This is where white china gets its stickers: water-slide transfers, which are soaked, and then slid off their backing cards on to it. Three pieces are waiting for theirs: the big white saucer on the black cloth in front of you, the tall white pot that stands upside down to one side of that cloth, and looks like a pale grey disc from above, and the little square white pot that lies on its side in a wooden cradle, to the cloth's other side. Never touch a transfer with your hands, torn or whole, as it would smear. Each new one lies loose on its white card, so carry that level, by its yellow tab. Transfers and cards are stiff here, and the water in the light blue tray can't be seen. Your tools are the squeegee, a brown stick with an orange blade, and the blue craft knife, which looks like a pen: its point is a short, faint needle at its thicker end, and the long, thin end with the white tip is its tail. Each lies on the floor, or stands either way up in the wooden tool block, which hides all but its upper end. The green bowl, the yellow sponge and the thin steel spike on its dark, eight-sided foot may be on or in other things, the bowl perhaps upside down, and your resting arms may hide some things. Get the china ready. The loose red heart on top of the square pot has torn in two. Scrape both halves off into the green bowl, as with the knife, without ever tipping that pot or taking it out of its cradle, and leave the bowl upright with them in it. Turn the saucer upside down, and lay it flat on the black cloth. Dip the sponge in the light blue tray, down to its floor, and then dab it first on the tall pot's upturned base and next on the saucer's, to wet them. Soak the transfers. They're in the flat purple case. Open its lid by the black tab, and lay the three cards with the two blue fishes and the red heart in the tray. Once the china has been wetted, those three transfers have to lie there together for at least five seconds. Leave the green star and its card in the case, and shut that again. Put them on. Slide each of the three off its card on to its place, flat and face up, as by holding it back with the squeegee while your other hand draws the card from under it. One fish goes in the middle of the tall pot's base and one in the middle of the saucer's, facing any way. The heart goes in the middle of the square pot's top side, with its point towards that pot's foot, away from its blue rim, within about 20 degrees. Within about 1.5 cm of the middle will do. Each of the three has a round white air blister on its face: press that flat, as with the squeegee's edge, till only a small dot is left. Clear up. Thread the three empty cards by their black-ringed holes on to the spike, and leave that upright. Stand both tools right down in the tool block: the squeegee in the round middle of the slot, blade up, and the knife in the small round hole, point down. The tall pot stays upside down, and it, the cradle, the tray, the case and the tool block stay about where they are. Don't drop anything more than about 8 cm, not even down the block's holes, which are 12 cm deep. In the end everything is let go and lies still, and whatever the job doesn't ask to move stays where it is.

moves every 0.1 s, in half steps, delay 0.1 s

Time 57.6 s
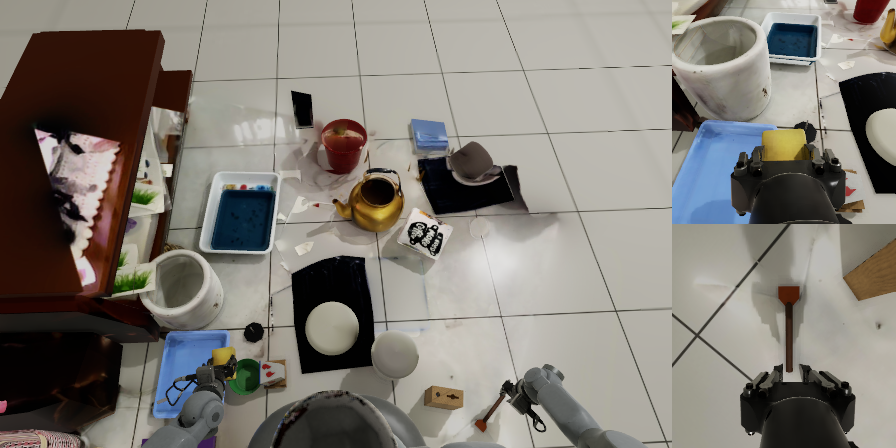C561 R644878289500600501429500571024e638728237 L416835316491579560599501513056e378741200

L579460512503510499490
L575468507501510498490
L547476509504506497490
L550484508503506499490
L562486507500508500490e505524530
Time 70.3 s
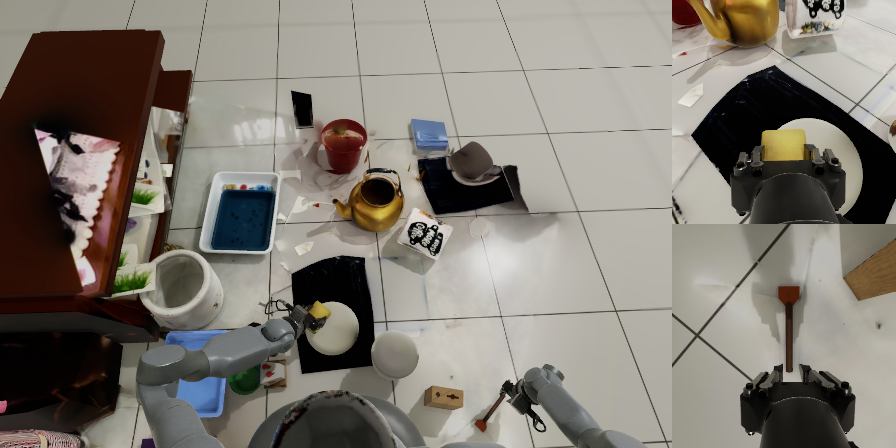C561 R644878289500600501429500571024e638728237 L486865361537579549580499440056e398749284

L434492545502488501490
L453492534502490501490
L456492536501490498490
L450496539501490498490
L432496548502488501490
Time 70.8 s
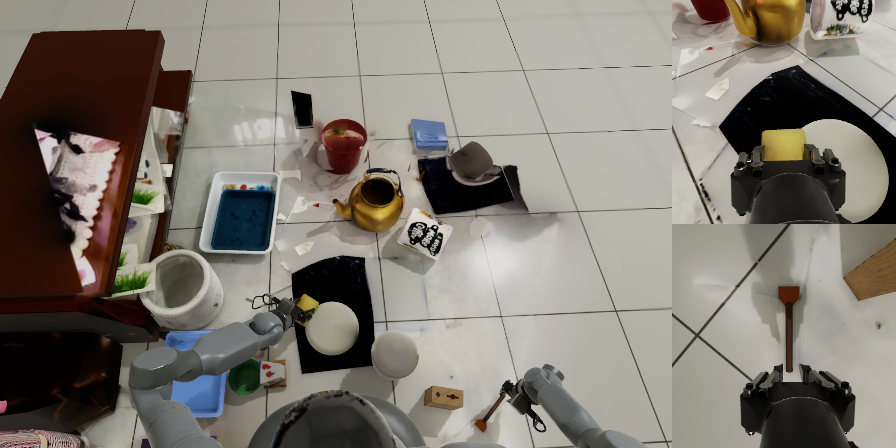C561 R644878289500600501429500571024e638728237 L472865369533579552585499447056e395749282

L454494537502490501490
L454496537502490501490e496506491
L447500540501490498490e498508490
L434502545500488500490
L448500534502490501490
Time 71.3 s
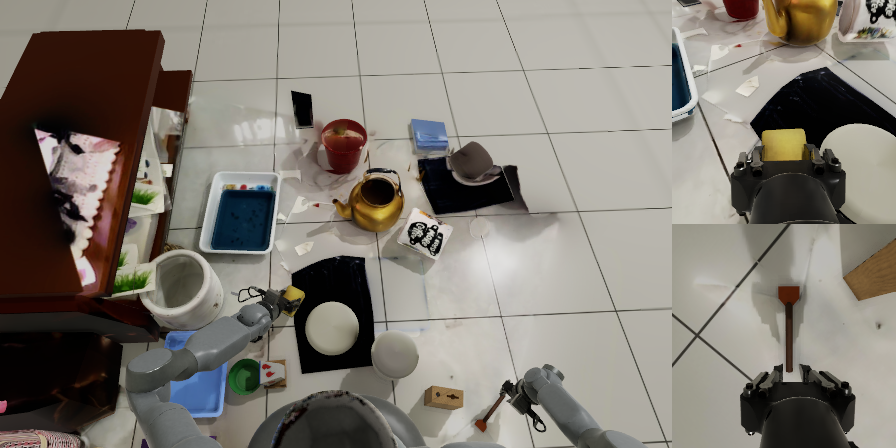C561 R644878289500600501429500571024e638728237 L458866378528579554589499455056e395749281

L456508533502490501490
L452518536500490500490
L441524539500488500490
L455516531502490501490
L467520524502494501490
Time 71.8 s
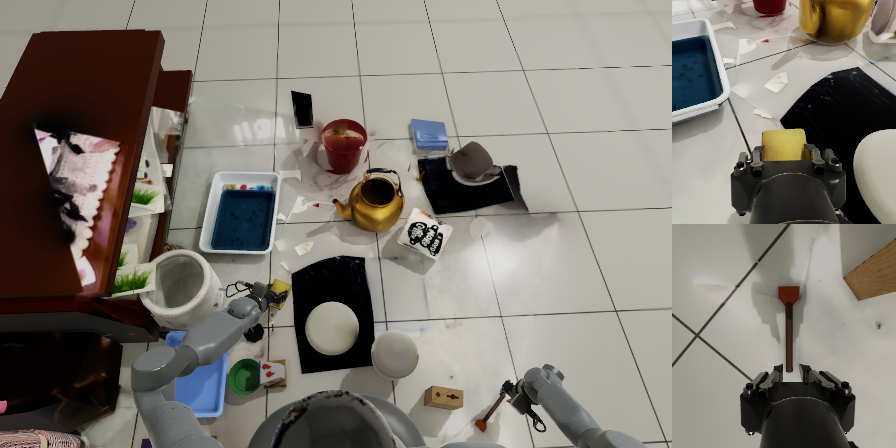C561 R644878289500600501429500571024e638728237 L446871386523579557593500463056e398751283

L478526520501496498490
L475528518500494500490
L475522514
L488510510e513514498
L494510508e512514495
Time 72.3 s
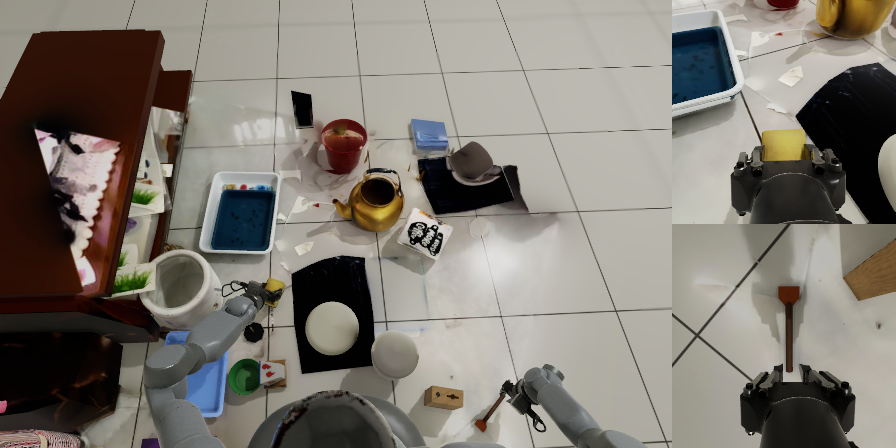C561 R644878289500600501429500571024e638728237 L441877389521579557594500465056e402754284

L500512504
L502512505
L499512506
L497512505
L498512504
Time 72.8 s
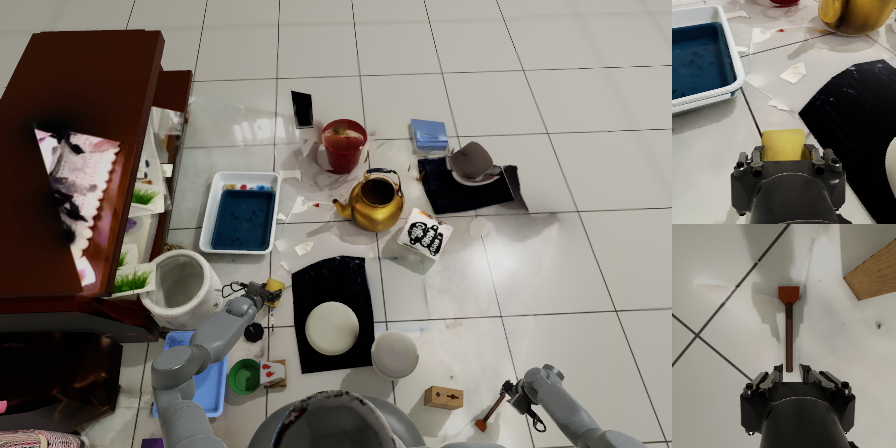C561 R644878289500600501429500571024e638728237 L441880389521579557594500466056e406756284

L499510502
L501504503500498500537
L501500503500498500537
L502498501501500498528
L504498502501500498509
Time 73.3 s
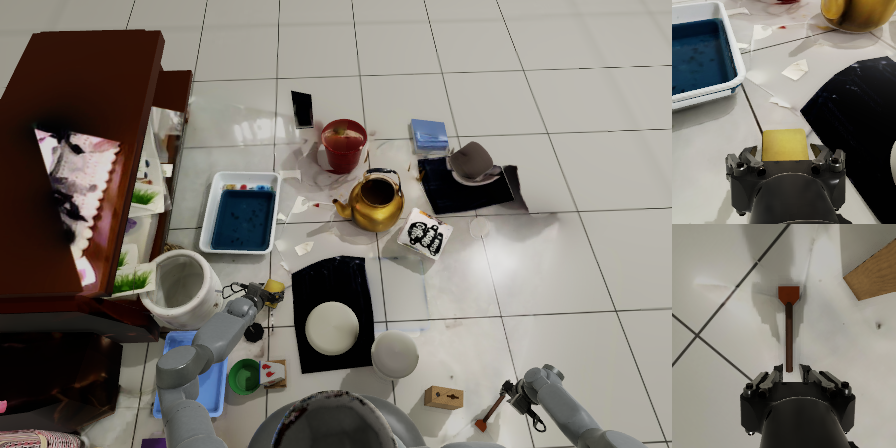C561 R644878289500600501429500571024e638728237 L441882389521579558594500466091e406757283

L501498503
L500496504
L500496504
L501496503
L503496504
L503496504
L503496504
L503496504
L503496504
L503496504
L503498504
L501498503
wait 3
L495470484
L488440467
L489440452503500499460
L505454442502500496460
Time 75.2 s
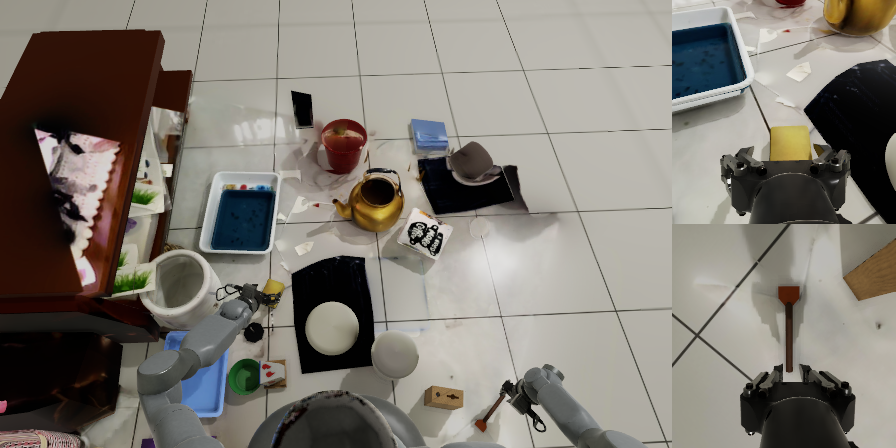C561 R644878289500600501429500571024e638728237 L435873385519578559595501468082e396753279

L507468429499500497464
L503480454500500500483
L503482454501500498493e468492461
L496478442e461488448
L481478427500498500500
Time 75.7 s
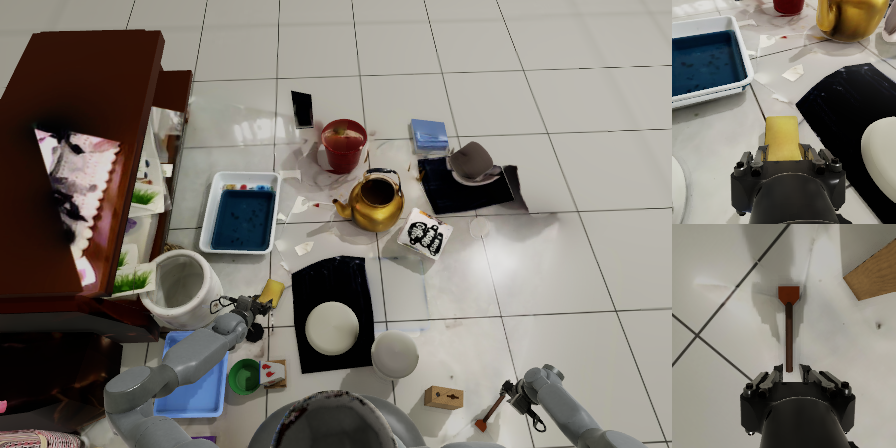C561 R644878289500600501429500571024e638728237 L434867370519578559595501469045e384747268

L495482453
L503482452501500498500
L494478443501498498500
L483480428499496497500
L496486451
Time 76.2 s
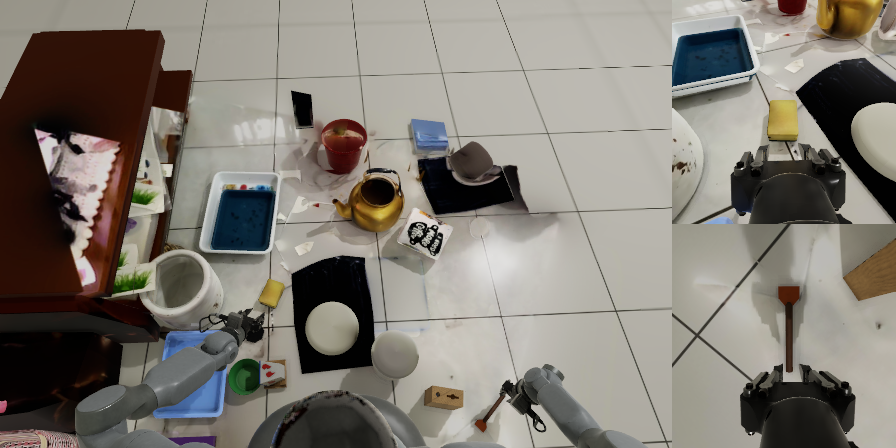C561 R644878289500600501429500571024e638728237 L430861356517578561596500472045e376742258

L496488451
L490484441502498501500
L481486425e474474450
L496492446e485486463
L491488452501498498500
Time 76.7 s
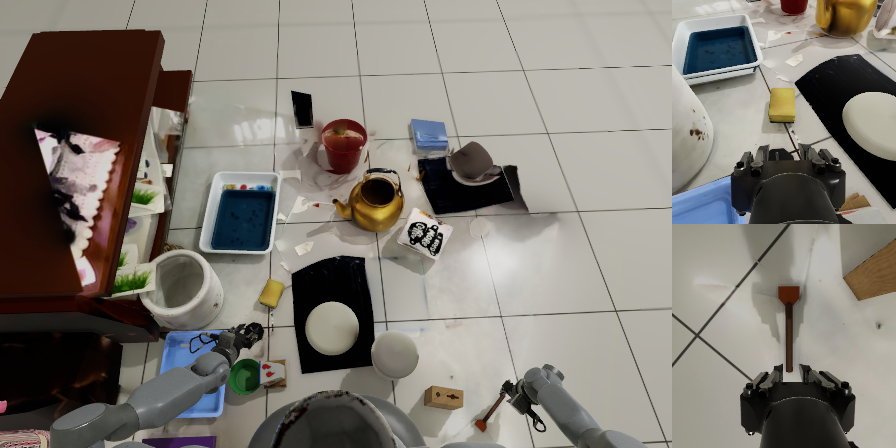C561 R644878289500600501429500571024e638728237 L426858342516578561596501473045e370735249

L486484445503496499500
L480490426500496500500
L493494449
L491496448500498500500
L484492440
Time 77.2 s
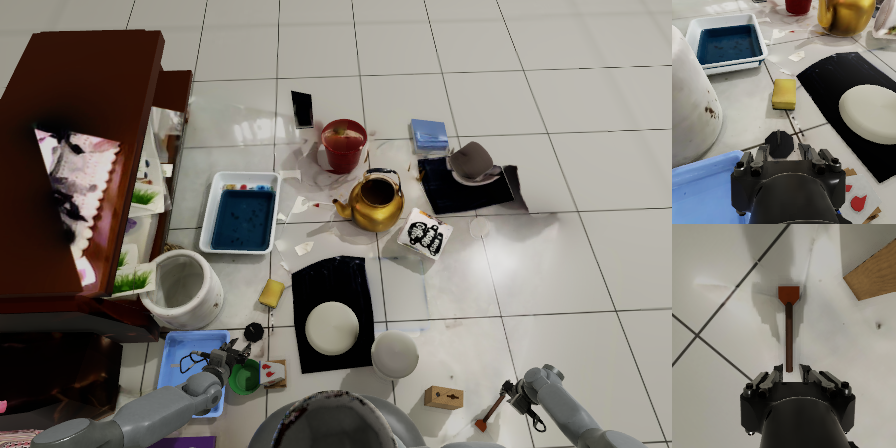C561 R644878289500600501429500571024e638728237 L422855331514576564597501477045e366729242

L478496421498498499500
L487496448
L488500449500498500500
L483496442503496499500
L475502422
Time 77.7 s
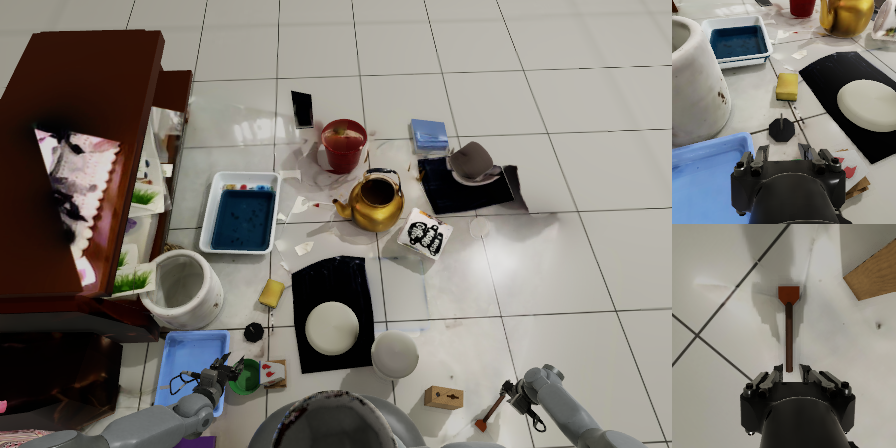C561 R644878289500600501429500571024e638728237 L417853316513575565598501480045e364723237

L485500447498498499500
L486500450500496500500
L481498441
L475502422497496501500
L482500448
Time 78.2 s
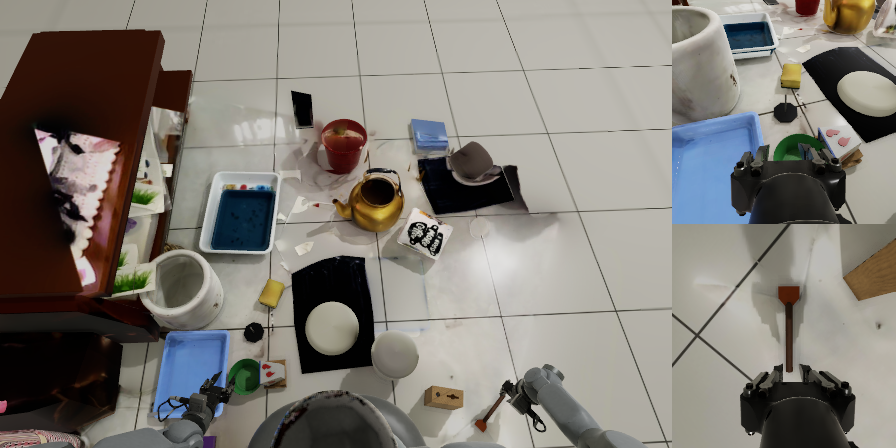C561 R644878289500600501429500571024e638728237 L411853301511575566599501483045e362718234

L488502449500498500500
L480500440503496499500
L474504421
L478504448
L478504450499498502500e499494484
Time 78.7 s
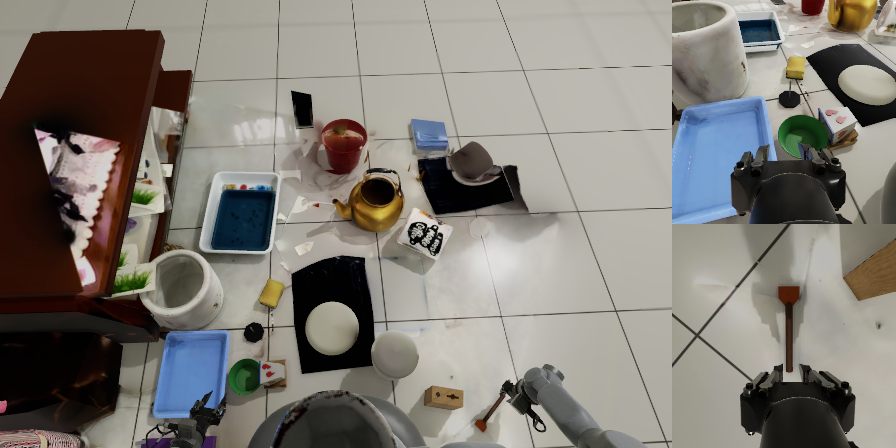C561 R644878289500600501429500571024e638728237 L407853288510574566599500485045e362714232

L474502441502496501500e500496482
L467506424500494500500
L475504453
L477506450499498502500
L474502441502496501500
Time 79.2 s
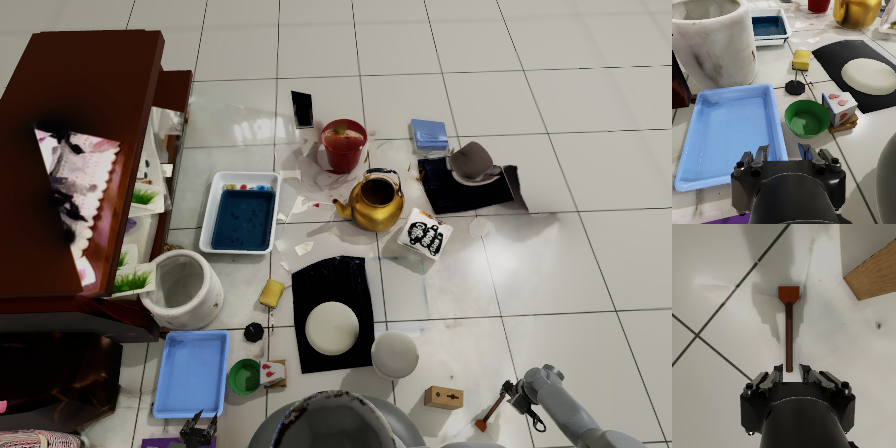C561 R644878289500600501429500571024e638728237 L401852276507572569599500489045e362714229

L471508422
L480506447
L477506450499496502500
L474506441
L465508423502494501500e516492387
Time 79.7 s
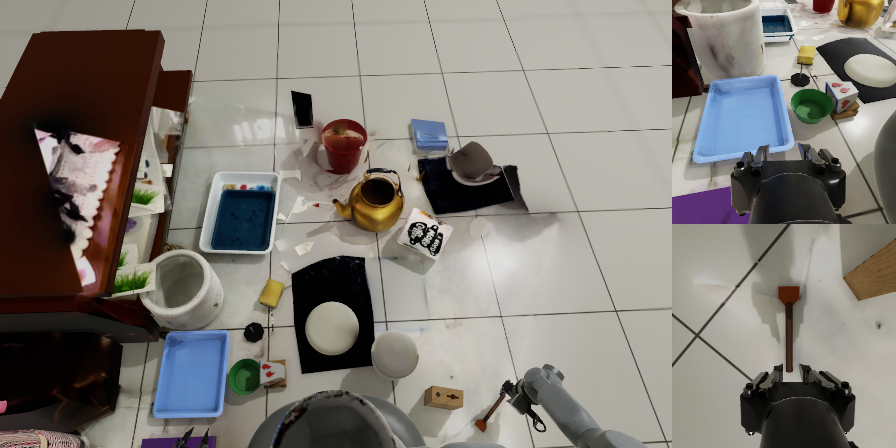C561 R644878289500600501429500571024e638728237 L397854261506573568600500492045e363714222

L463504445e515490411
L454506440501494503500e520490405
L456510437501494503500
L459512431501494503500
L472508454e531498424
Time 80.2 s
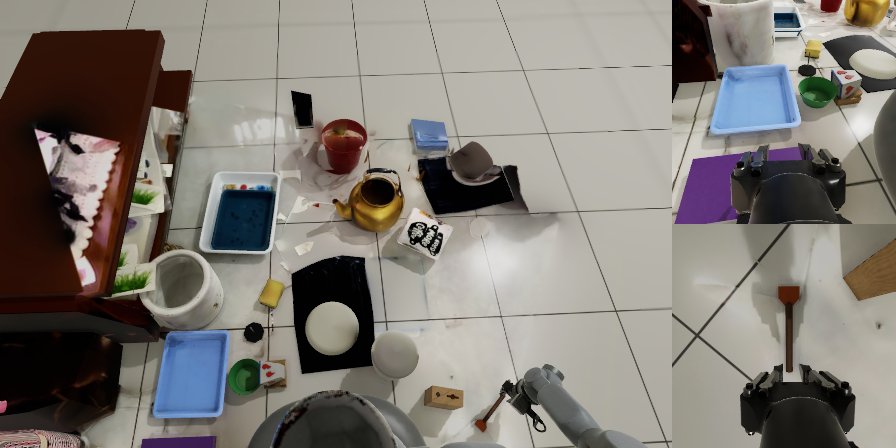C561 R644878289500600501429500571024e638728237 L389856245503572570600499496045e369714198

L467512456501496503500e535502428
L462516451504494502500
L459522431502494501500
L469516452e545510435
L464520456500494504500
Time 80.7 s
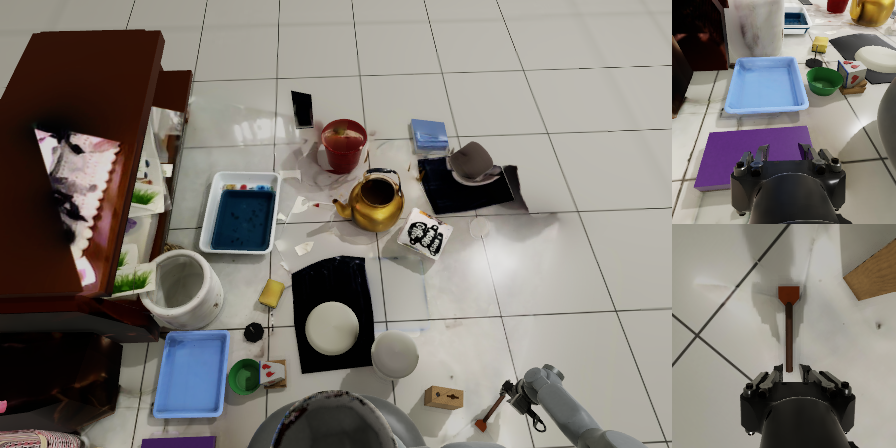C561 R644878289500600501429500571024e638728237 L383860234501571571600499500045e378717182

L465524459501494503500
L469528452e550530452
L468522463502496501500e550528456
L473514475
L480516483
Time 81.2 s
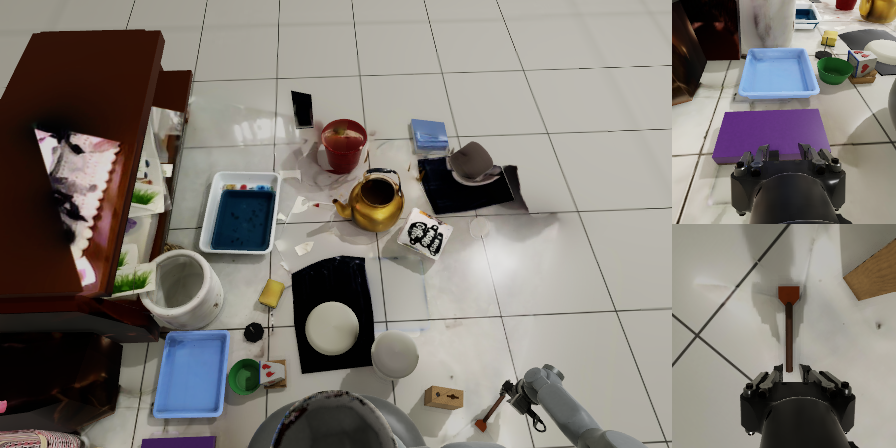C561 R644878289500600501429500571024e638728237 L376865225498569572600499503045e389723171

L489518487e538524475
L491518486499498502500e545524469
L487514486
L490512493
L493512492e534522482
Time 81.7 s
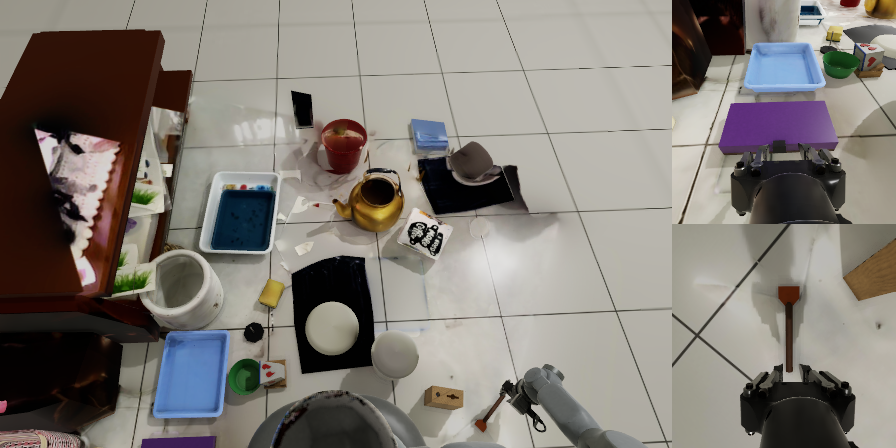C561 R644878289500600501429500571024e638728237 L375869223497569572600500504045e396728168

L495514488500498500500e544524476
L489512490
L493506496
Le509504496
Le510502494
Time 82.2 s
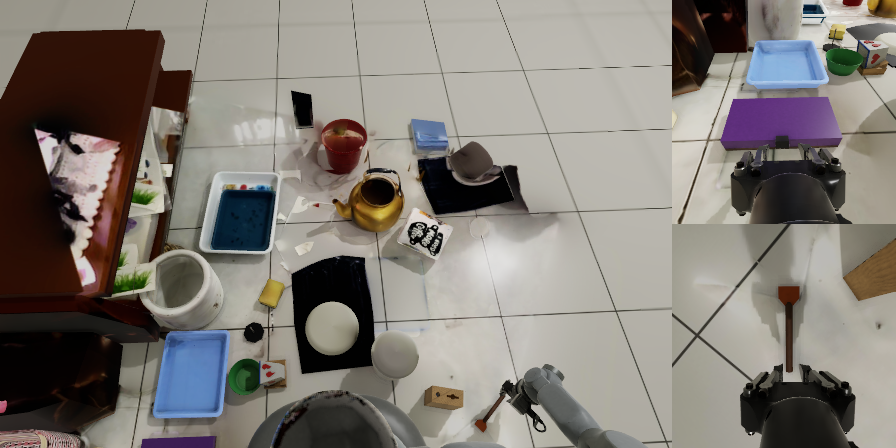C561 R644878289500600501429500571024e638728237 L374871222496569572600500505045e400731166

hold
hold
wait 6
L498510508
L499518515
L501518521
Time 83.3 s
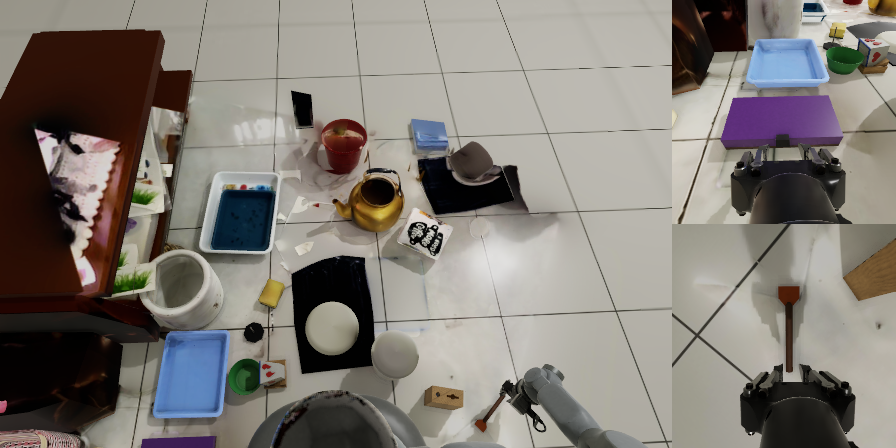C561 R644878289500600501429500571024e638728237 L373873223496569572600500505045e402733165

L500510509e529520492
L499508506e535522489
L494508508
L494508515
L498510512
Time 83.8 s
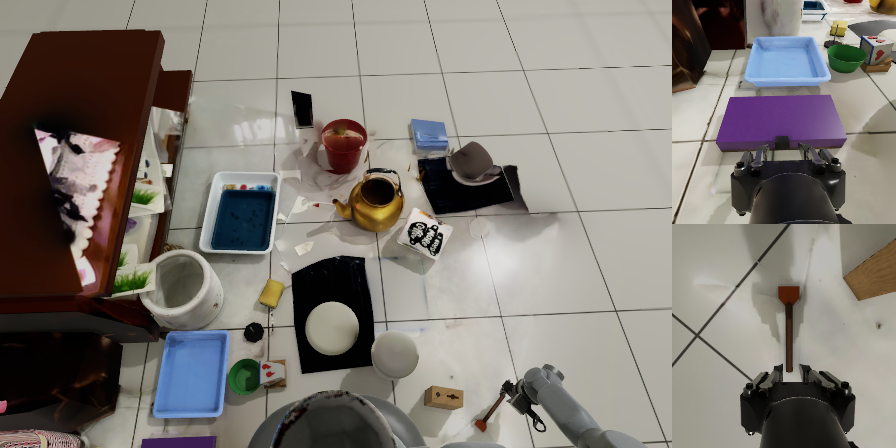C561 R644878289500600501429500571024e638728237 L373875226496569572600500505045e407738165

L499512511e521522499
L500510509e526522498
L495502506500500500495
L495498502500500500495
L497498501500500500494
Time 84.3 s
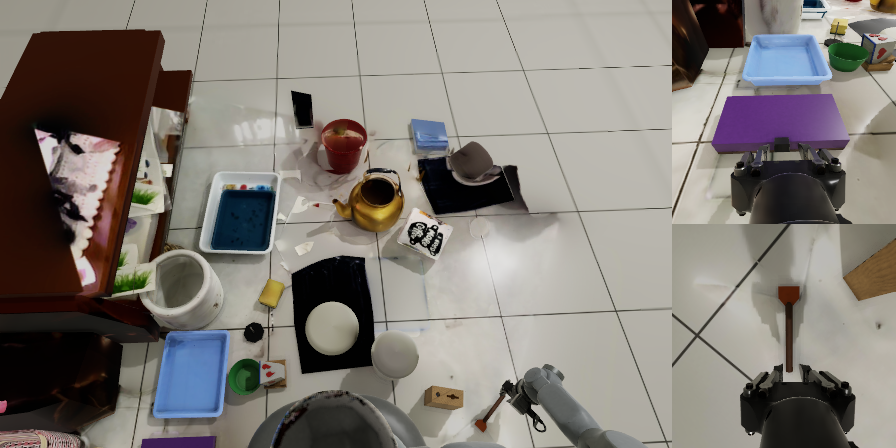C561 R644878289500600501429500571024e638728237 L374877227497570572600500504041e409741165

L499500502500500500494
L500500500500500500494
L499498502500500500494
L499498502500500500494
L499498502502500501494
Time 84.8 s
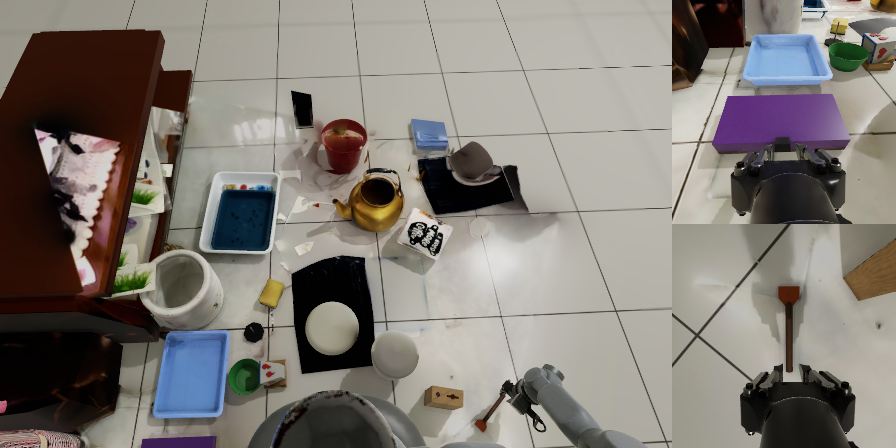C561 R644878289500600501429500571024e638728237 L374877227497570571600500504032e409740165

L499498502502500501494
L499500502500500500494
L499500502500500500494
L501500503500500500494
L502500501501500498494
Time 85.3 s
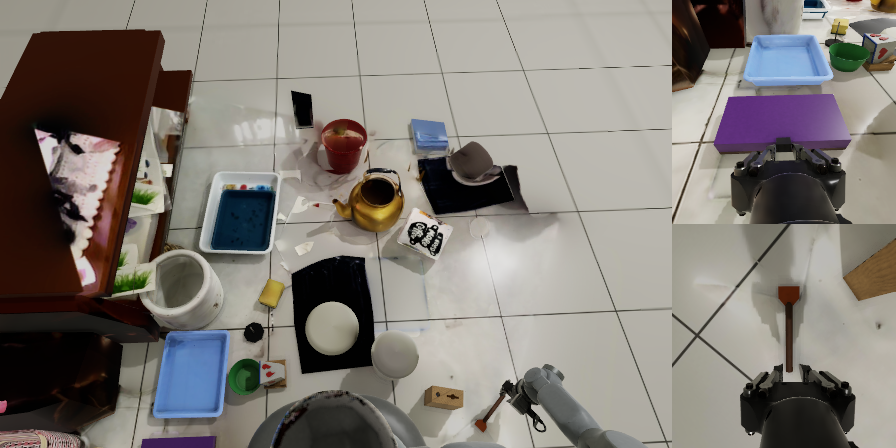C561 R644878289500600501429500571024e638728237 L373877227497570572600500505024e409741165

L502500501501500498494
L502500501500502500495
L501500503500502500495
L501500503500500500507
hold
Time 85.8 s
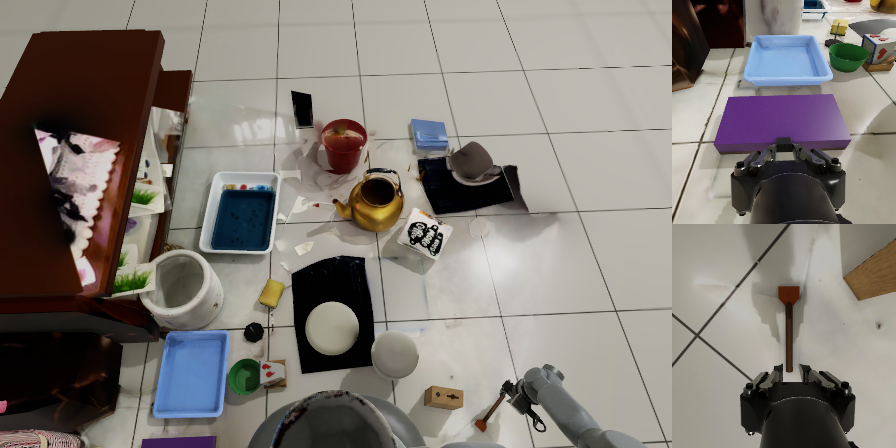C561 R644878289500600501429500571024e638728237 L373877227497570572600500504024e408739165

hold
hold
L501484507489500499500
L501470512478500500500
L501452523471504499500
L504444531470502498500
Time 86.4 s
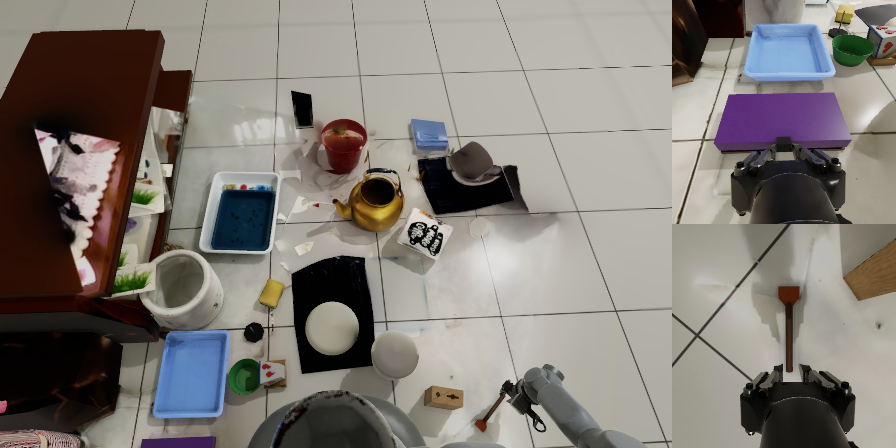C561 R644878289500600501429500571024e638728237 L373873227497580560600500505024e404730163

L505442543469502499500e457418500
L506444548469504499500
L505446555468504497500
L506450557468502497500
L504456561470502498500
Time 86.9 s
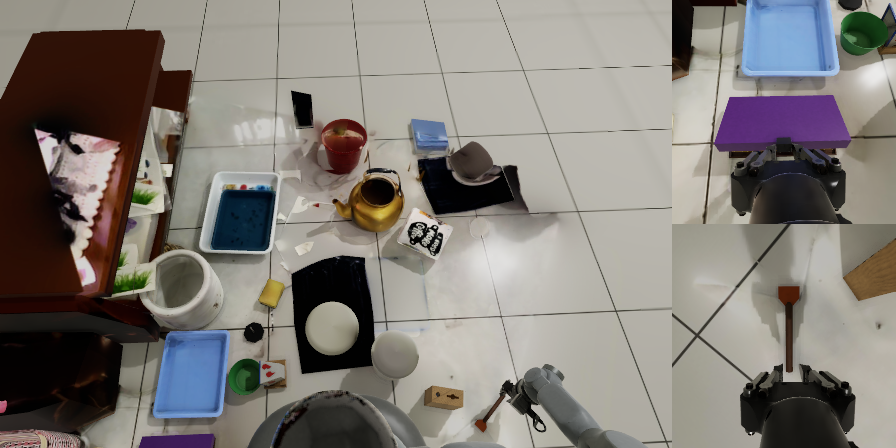C561 R644878289500600501429500571024e638728237 L372862234498596529600500506024e392714167

L505460564470504498500
L504464574485504499500
L504466583
L503476581510500498500e464488540
L501482584516500499500e462484543
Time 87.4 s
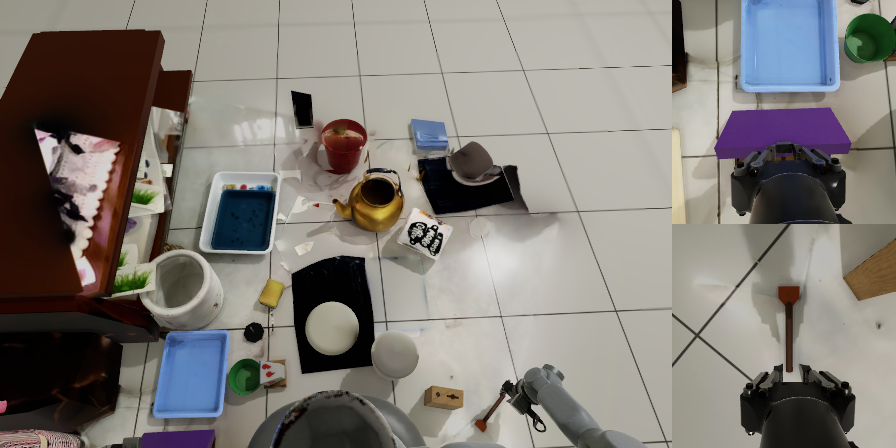C561 R644878289500600501429500571024e638728237 L372853251499598518600500505024e382713176

L503492547509502500500
L504500536507502499500
L505502547512502499500e482500527
L503504547512500499500e478496529
L503504524507500499500
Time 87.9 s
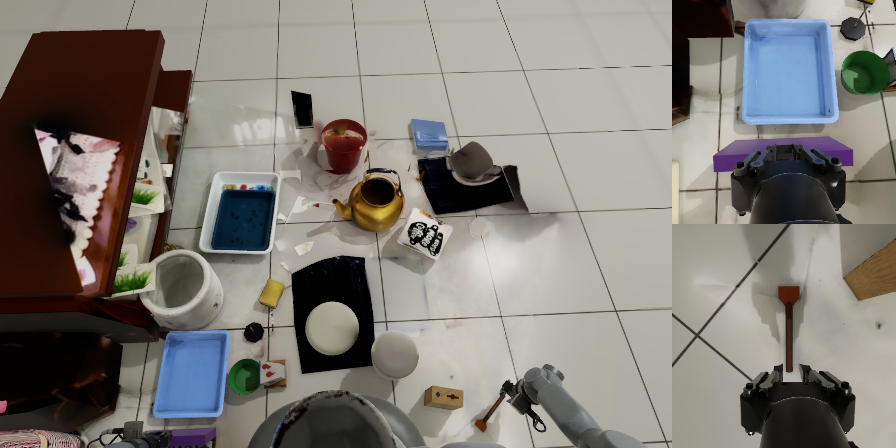C561 R644878289500600501429500571024e638728237 L372853263498596527600500504024e377712183

L501504519505500498500
L501506519505500498500
L501506519e488498519
L502504513503500499500e485494519
L502504510504502500500
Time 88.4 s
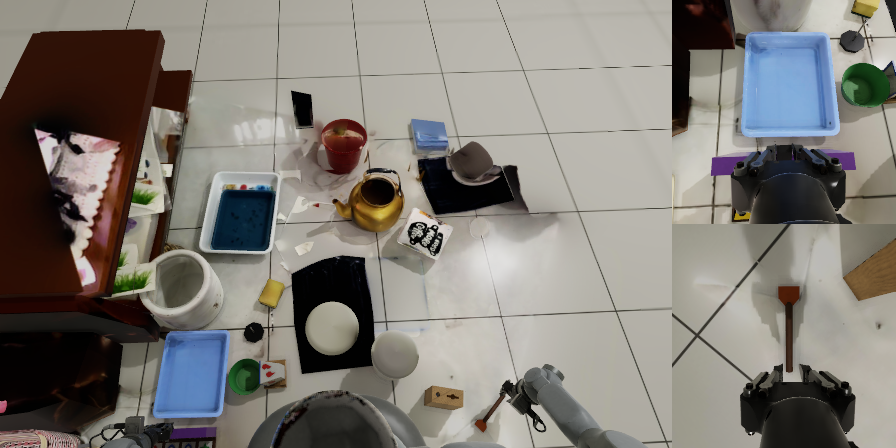C561 R644878289500600501429500571024e638728237 L371854268499595531600500504024e375712186

L502506510
L502506513503500499500
L502506513
L501504507503500499500
L502502501503500499528
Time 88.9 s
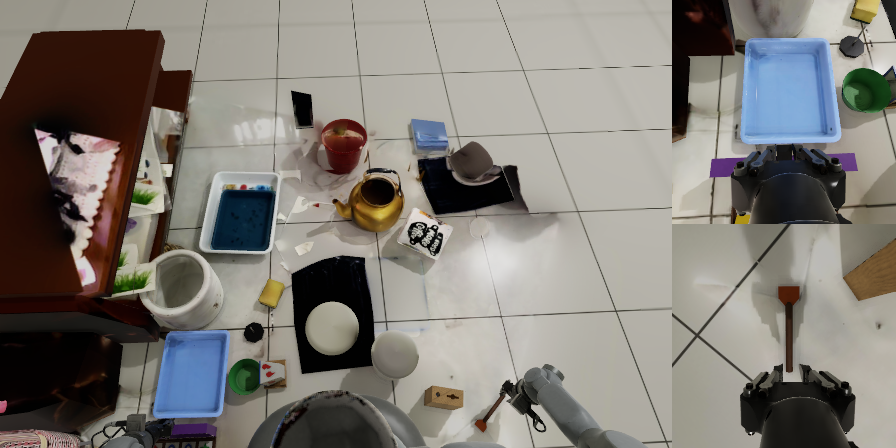C561 R644878289500600501429500571024e638728237 L371855271499594534600500504024e374713187

L503502499500500500528
L501502498500500500521
L501500503500500500505
hold
hold
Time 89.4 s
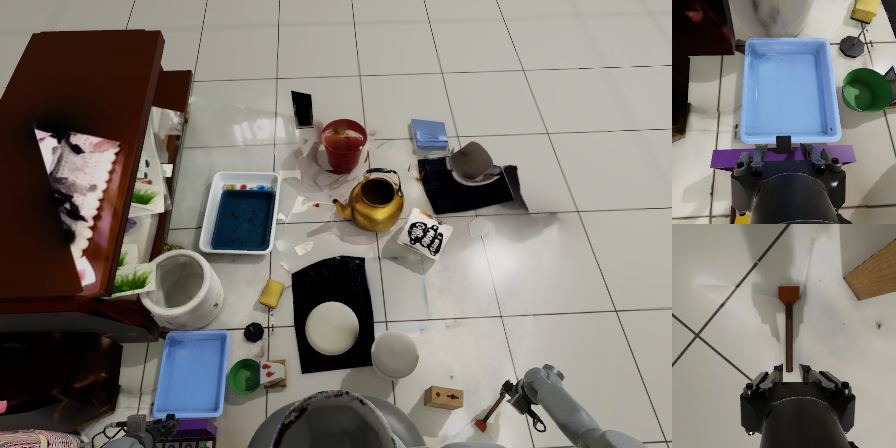C561 R644878289500600501429500571024e638728237 L371855271498594534600500504051e375712186

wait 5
L503470490
L503440481503500499500
L511448458507500499500
L514470439511500501500
L515484424512500499500
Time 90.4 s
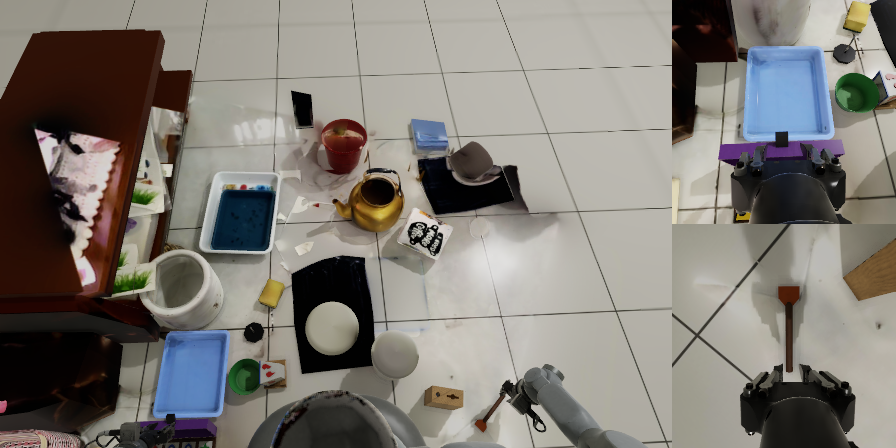C561 R644878289500600501429500571024e638728237 L373846263498592539600500504051e379705179

L507490456507500499500
L506498454506500501500
L511498445511500501500
L516504413507498499500
L505504446e535494468
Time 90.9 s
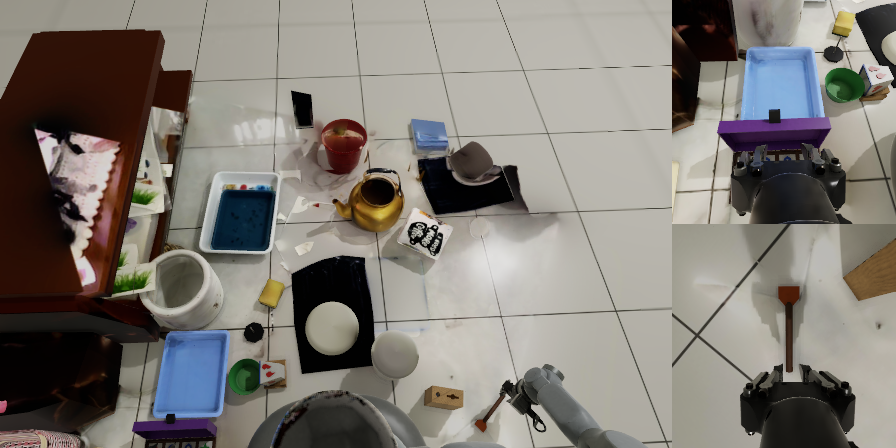C561 R644878289500600501429500571024e638728237 L377844250499588548600500503051e388701169

L503518450504500500500e533510472
L506528449511500501500
L506540424508498502500
L504552441506498501500
L502564454
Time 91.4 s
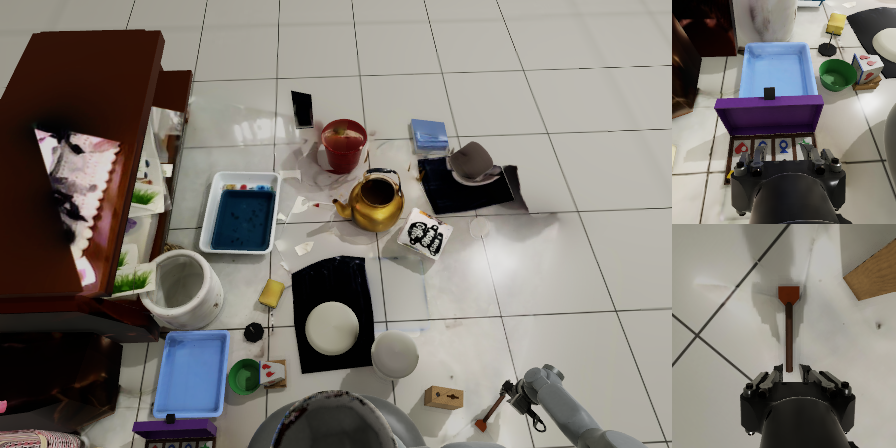C561 R644878289500600501429500571024e638728237 L379851237498584554600500503051e395705163

L502568462503498499500
L499542472
L498542474500500500500
L499548479502502501500
L501550476
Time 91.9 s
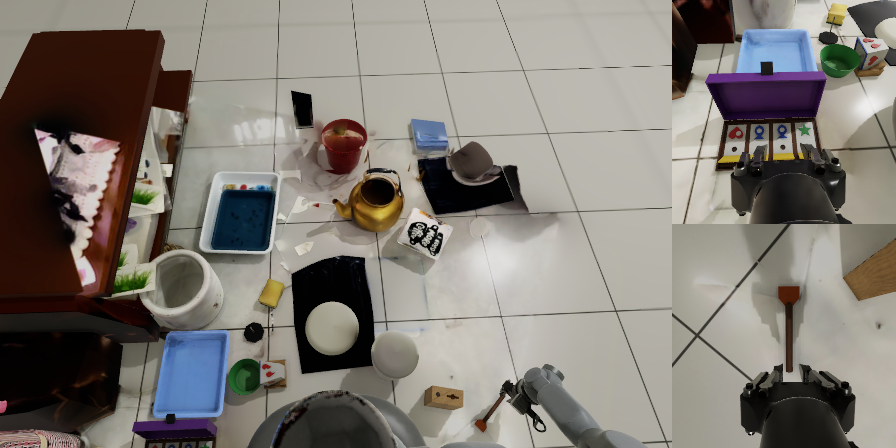C561 R644878289500600501429500571024e638728237 L380864233499582557600499503051e398716162

L499542477499498502500
L498528486e517528498
L499524488
L497520492
L497520494
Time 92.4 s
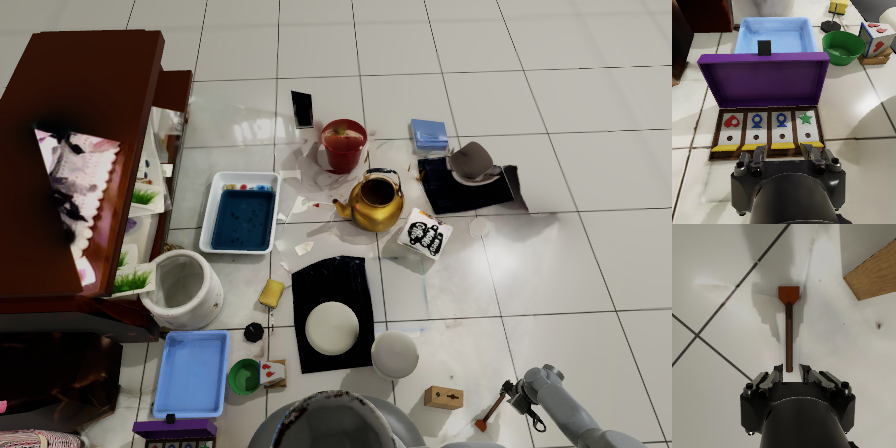C561 R644878289500600501429500571024e638728237 L380871230498582557600500504051e401724162

L498518490
L500516491
L500516491500500500500
L501518494
L499514493
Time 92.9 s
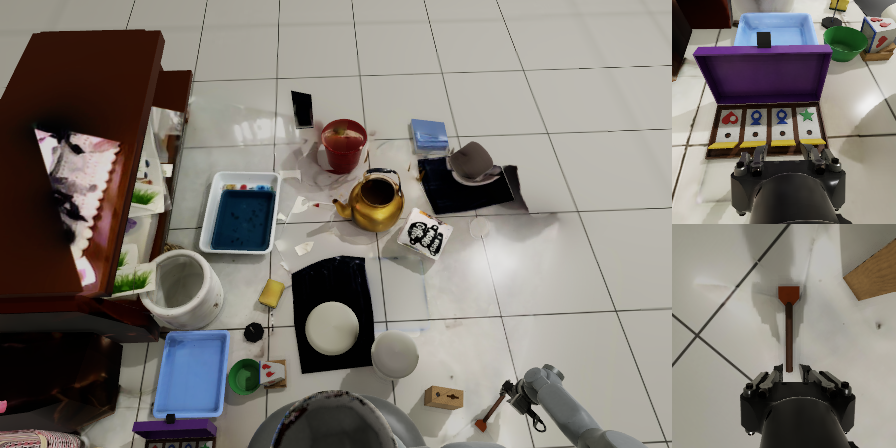C561 R644878289500600501429500571024e638728237 L380875230498582557600500504051e401727163

L499506493
L499502493
L500502496
L500502496
L500500496
L500500496
L500502496
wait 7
L501510507
L502520514
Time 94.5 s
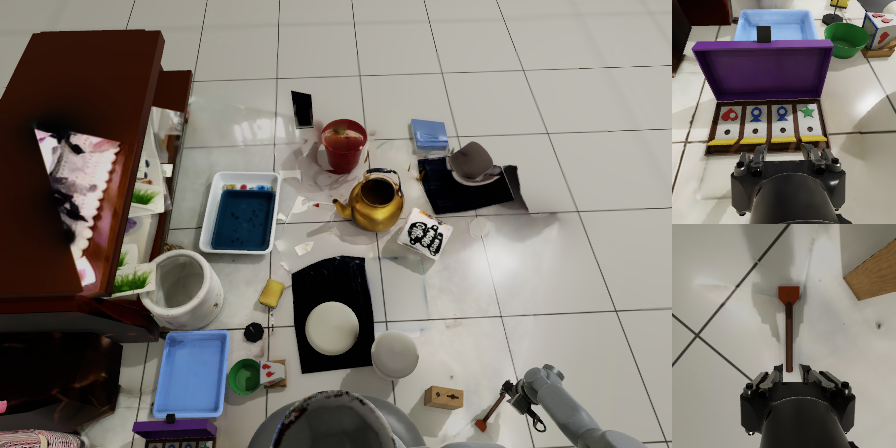C561 R644878289500600501429500571024e638728237 L380877230498582557600500504051e402729164

L501522516
L499512506
L498510504
L498512504
L498514508
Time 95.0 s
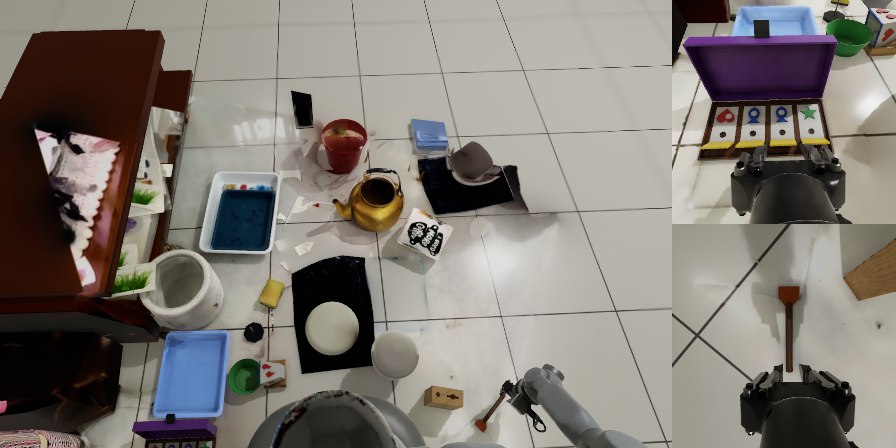C561 R644878289500600501429500571024e638728237 L380881233498582557600500504051e402733166

L499514506
L501512507
L500510504
L500506500500498500482
L499502497500498500482
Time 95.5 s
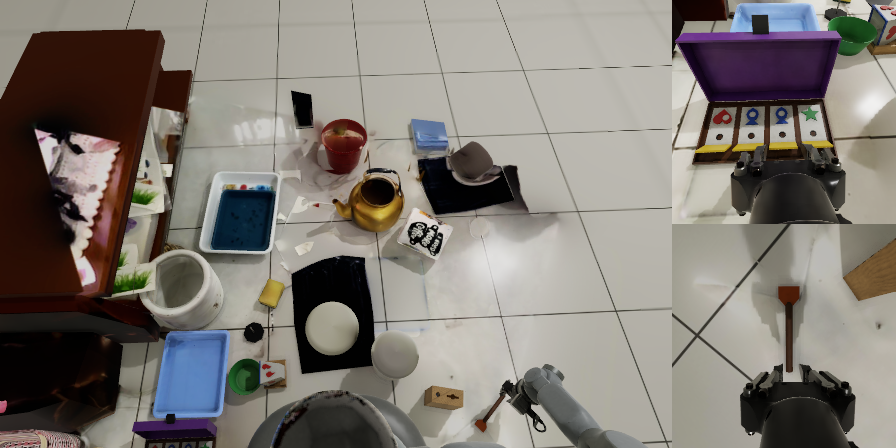C561 R644878289500600501429500571024e638728237 L380883234498582557600500504046e402735166

L499500497500500500488
L498500499500500500491
L498500499500500500491
L498500499500500500491
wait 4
L498468499
L499436497
L500404500
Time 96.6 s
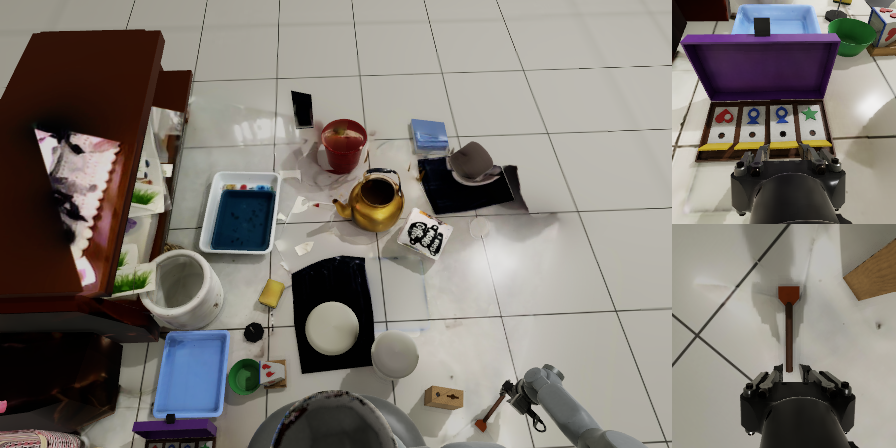C561 R644878289500600501429500571024e638728237 L379877232497582557600500505043e401729165

L504390505
L505384507
L507384508
L509390527e508408484
L510396541e514420487
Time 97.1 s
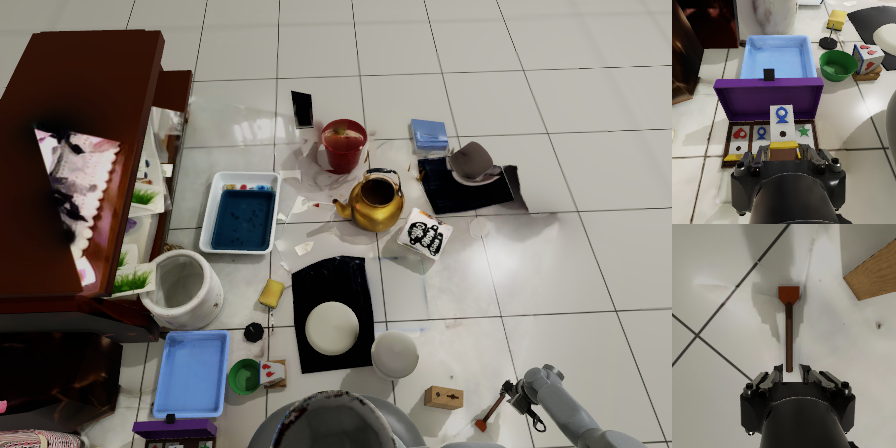C561 R644878289500600501429500571024e638728237 L379850232497583556600500505043e399707160

L515432566
L517468576
L515482584
L508488554
L509494552
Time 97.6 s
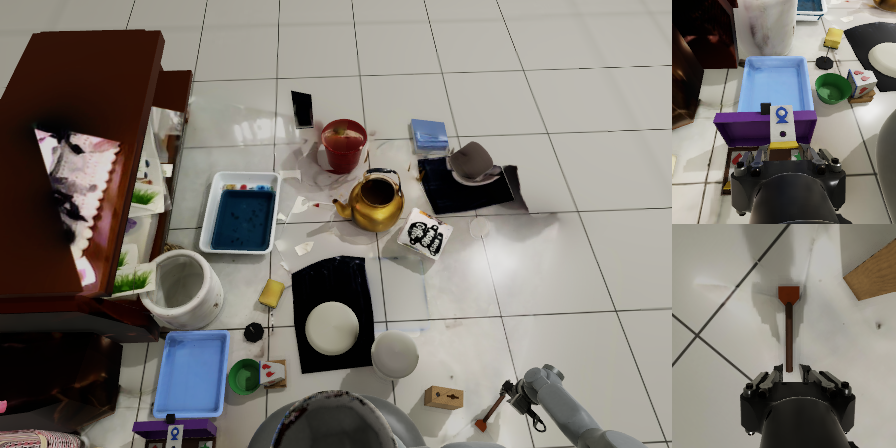C561 R644878289500600501429500571024e638728237 L382841247498582557600500504043e398701160

L511498562
L517494585
L511494553e495524504
L510496550e497528505
L511502562
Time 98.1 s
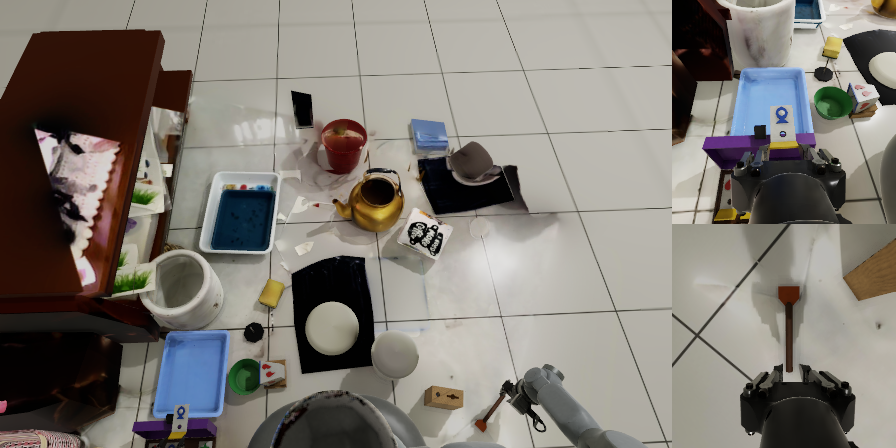C561 R644878289500600501429500571024e638728237 L383841259497583556600500505043e394707163

L515498584
L512498551
L510508546
L512522556
L511522574
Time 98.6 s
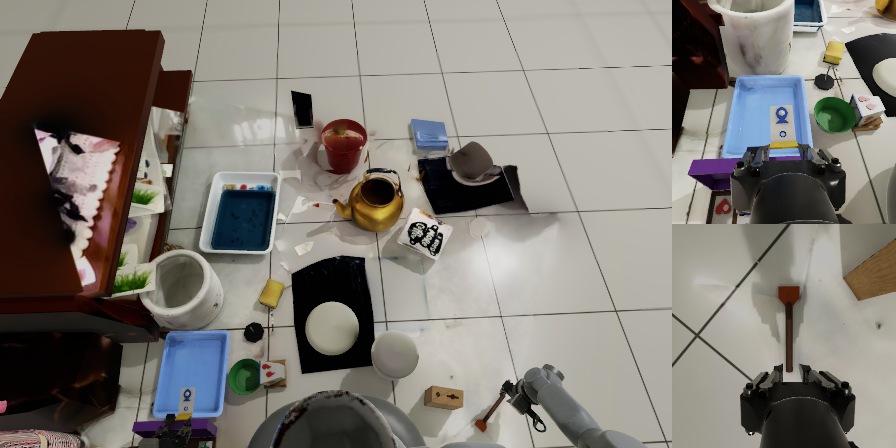C561 R644878289500600501429500571024e638728237 L386844276498582557600500504043e391716168

L506514541
L505524534
L506542541
L507546556
L503528533
